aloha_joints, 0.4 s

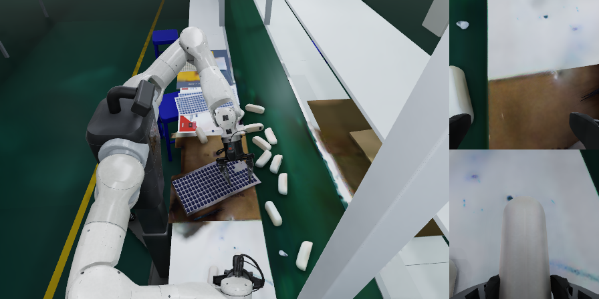R joints -19 2 -6 -98 36 -6 59, 314 -331 61, 11 60 -80, 99 -15 2, 34. L joints 147 50 -130 -120 -67 12 -15, 352 2 131, 12 -59 -80, -97 10 -23, 73. Camera 245 -683 995, 5 70 -71, 100 -7 0
[2.570, 0.871, -2.261, -2.098, -1.169, 0.209, -0.258, 0.89, -0.336, 0.043, -0.101, -1.707, 0.622, -0.105, 1.025, 0.41]

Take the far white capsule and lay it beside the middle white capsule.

[2.570, 0.871, -2.261, -2.098, -1.169, 0.209, -0.258, 0.90, -0.234, 0.095, -0.220, -1.655, 0.617, -0.178, 1.074, 0.28]
